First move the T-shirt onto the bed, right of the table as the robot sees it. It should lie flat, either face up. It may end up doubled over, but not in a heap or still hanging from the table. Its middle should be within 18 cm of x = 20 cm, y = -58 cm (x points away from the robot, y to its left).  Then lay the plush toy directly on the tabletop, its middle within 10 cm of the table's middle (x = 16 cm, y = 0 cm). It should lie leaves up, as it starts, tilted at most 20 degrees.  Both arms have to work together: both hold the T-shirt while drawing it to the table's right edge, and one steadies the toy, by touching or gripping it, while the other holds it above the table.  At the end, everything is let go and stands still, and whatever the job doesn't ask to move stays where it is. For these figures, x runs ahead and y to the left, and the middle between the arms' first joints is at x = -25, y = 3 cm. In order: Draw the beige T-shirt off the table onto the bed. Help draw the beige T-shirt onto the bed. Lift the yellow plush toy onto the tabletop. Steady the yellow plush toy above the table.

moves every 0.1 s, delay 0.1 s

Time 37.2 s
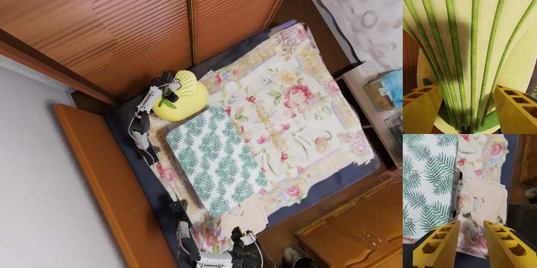C585 R563781120536589529561501421037 L447803345517598507564495424074

L508424513515502489490
L510431514515502489490
L508425512516502489490
L508430510514502489490
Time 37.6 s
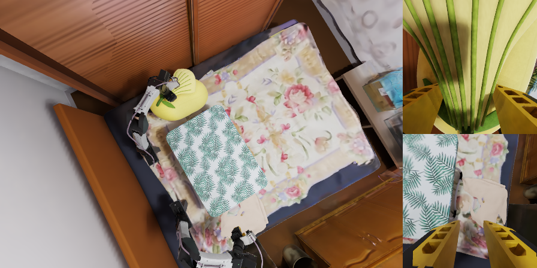C585 R563781120536589529561501421037 L445797345518598508564495424074

L504419507515502489490
L507424510516502488490
L509431510516502489490
R498500503501499500500 L510426504516502489490
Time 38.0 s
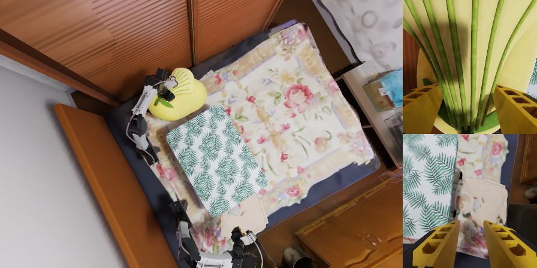C585 R563781120536589529561501421037 L443791345518598509564495424074

R497500506501498500500 L509418495514503489490
R497500505 L509422496514503489490
R498498504 L512429504516503488490
R498497505502498499500 L511426502517503488490
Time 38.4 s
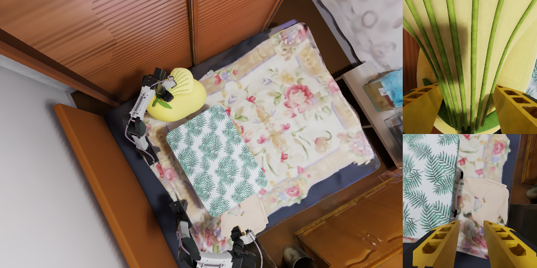C585 R563782121535589529562502421037 L442784342519598508564494423074

R495496511503495498500 L513425489515503489490
R495496511503496498500 L512429489514503489490
R493494515503494497500 L516425484515504488490
R493491517504493495500 L520426479515505488490
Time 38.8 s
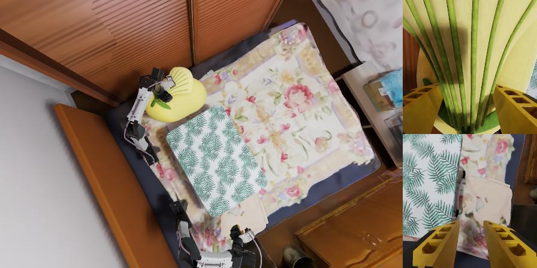C585 R561783123532589531563504422037 L442777339520597510563495423074

R495488514503493495500 L520433481513505489490
R494487517504492494500 L525436476514505489490
R491487520504491494500 L527439472513505489490
R488488524505490493500 L528440464512505489490
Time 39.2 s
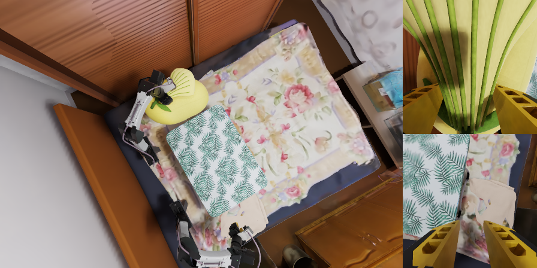C585 R559784128531588536567506426037 L446769332522597512559497420074

R489487526506489493500 L529445457510505490490
R488487527507488493500 L528452455509505490490
R488488527507488493500 L528458455507504491490
R488488527507488493500 L527463456507503491490
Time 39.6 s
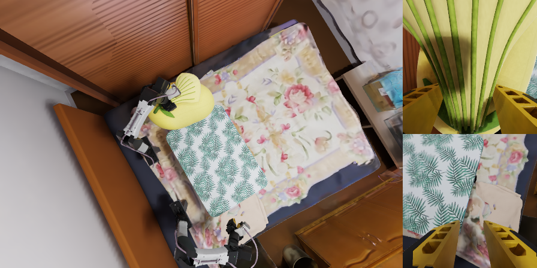C585 R555783134530585543573508432037 L454762321525596513554497416074

R488488527507488493500 L526465457507503491490
R488488527507488493500 L526465458507503491490
R487488528507488493500 L527465459507502491490
R487487528508488493500 L527467459507502491490
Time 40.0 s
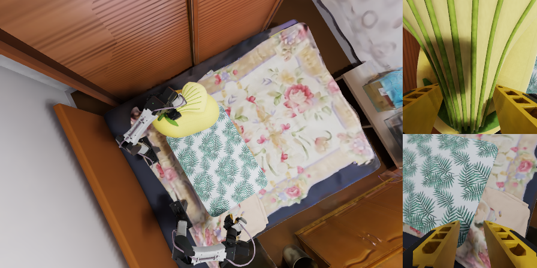C585 R551783142528582551580510441037 L462761308526596511548497413074

R487488527508488493500 L526469459507502490490
R488488527508488493500 L525470460506502490490
R487488527508488493500 L525470462506501490490
R487488527508488493500 L525470462506501490490
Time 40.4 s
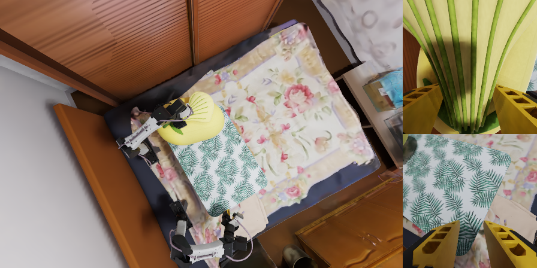C585 R548783150524578558586511450037 L471761295526596510543498410074

R486488527508488493500 L524470462506501489490
R486488527508488493500 L524470463506501489490
R486488527508489494500 L524470463505501489490
R486488527508489494500 L524470464505501489490
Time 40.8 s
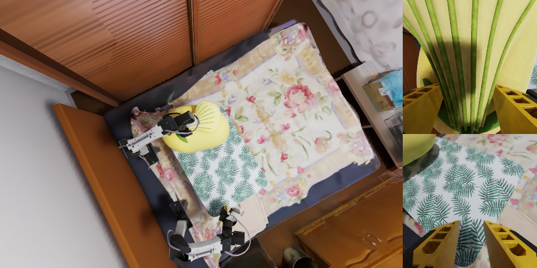C585 R544782158520573565591511460037 L480761283526596509537499407073

R486489526508489494500 L526470465505500489490
R485489526509489494500 L528471467505500489490
R485489526509489494500 L531471468504500489490
R485488526509488494500 L534470469504500488490
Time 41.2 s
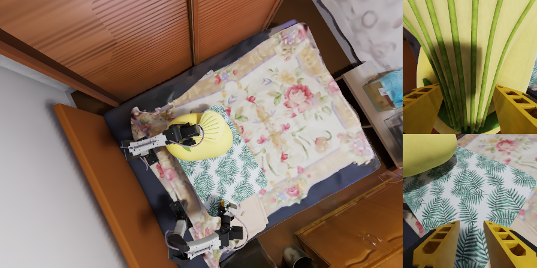C585 R540782165515569571595510470037 L486762269525596508532500405073

R485488526509488494500 L534469469504501487490
R485488525509489494500 L534468468503501487490
R484489525509489495500 L534467468503501487490
R484488525508489495500 L534467468503501487490
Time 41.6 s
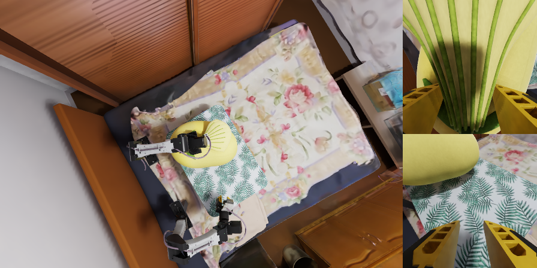C585 R536782173509564577598508481037 L495763257526596507527500404073

R485488525508489495500 L533468468503501488490
R485489525509489495500 L532468468502501488490
R485489523509490495500 L530468470502500488490
R487490517507493497500 L523467479502499488490
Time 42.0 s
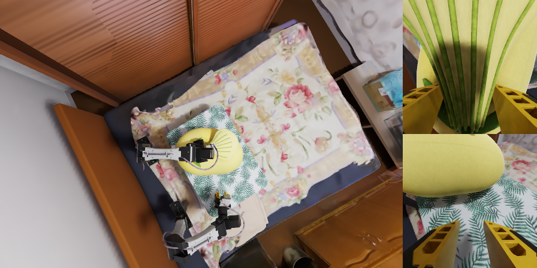C585 R532781181503559581600506492037 L504763245527596506522500402073

R489490514506494497500 L520466483502499488490
R491489512506495497500 L518465486502499488490
R491489512506495498500 L519465487502499487490
R491490510505495499500 L517465487502499487490
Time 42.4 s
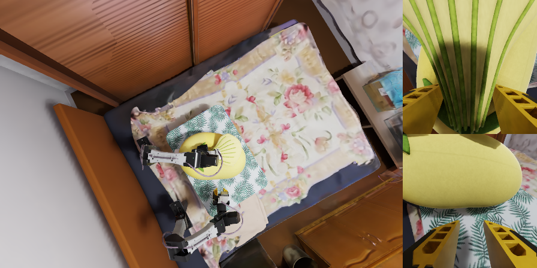C585 R530781186500556583600503498037 L509764239526596505520500402073

R492490509505496499500 L514466489502499488490
R493491508505497498500 L512466491502499488490
R494492507504497499500 L512466493502499488490
R493492506504497500500 L512465494502499488490
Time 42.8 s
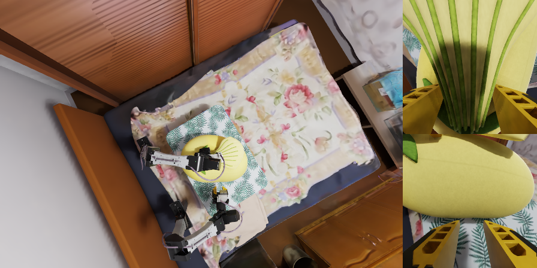C585 R528781188497554584600502502037 L512764235526596505519500402073

R494491506504497499500 L512465494501499488490
R494491506504497499500 L512465493501499487490
R495491505504498499500 L509466495501499488490
R496492503504498500500 L507465496501499488490
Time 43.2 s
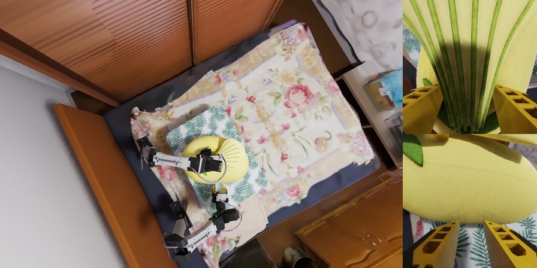C585 R527781189496553584600502504037 L513764233527596505518500402073

R496492502503499500500 L506465498501499488490
R497492502503499500500 L506465499501499488490
R497493501 L506465499501499488490
R497493501 L506465499501499488490
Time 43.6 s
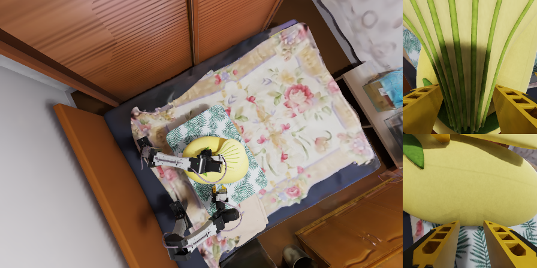C585 R527780190495552585600502504037 L514763233527596505518500402073

R498494501 L506469500501499489490
R498497500 L503476501501499491490
L500483502501499494490
L498485501500499495490
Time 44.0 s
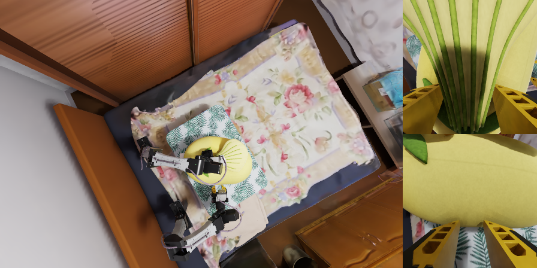C585 R527778190495551586600501505037 L516759232533594507519500402073

L497486501500500496490
L497488500500500497490
L499493500
hold
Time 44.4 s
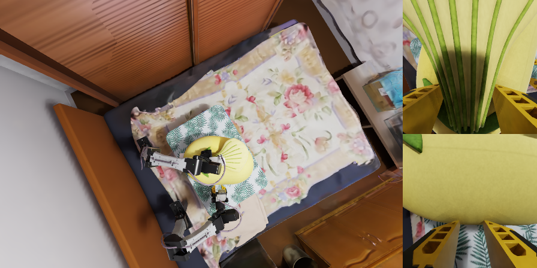C585 R526779190495551586600501505037 L515755233536593507519500402073

hold
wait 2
R500500503 L501502500
R500500506 L500502500
R500500507 L500503500
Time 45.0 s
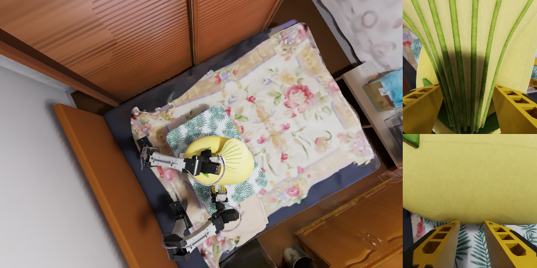C585 R526779191495551586600502505037 L515755233537593507519500402073

R501500508 L500504500
R502501508 L500504500
R502501508 L500504500
R502502508 L500503500
